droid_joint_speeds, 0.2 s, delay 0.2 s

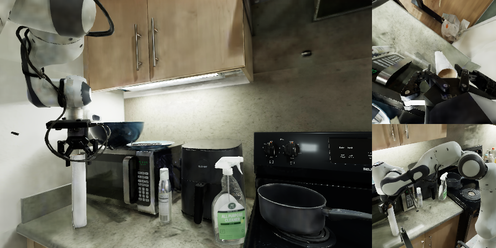R joints 0 21 41 -101 -16 116 18, 506 378 241, -1 -2 -100, -50 87 -1, 75. Camera 6 -292 391, 93 38 0, 38 -92 -3

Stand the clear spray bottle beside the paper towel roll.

[0.01, 0.00, -0.01, 0.01, 0.00, 0.00, 0.00, 0.10]
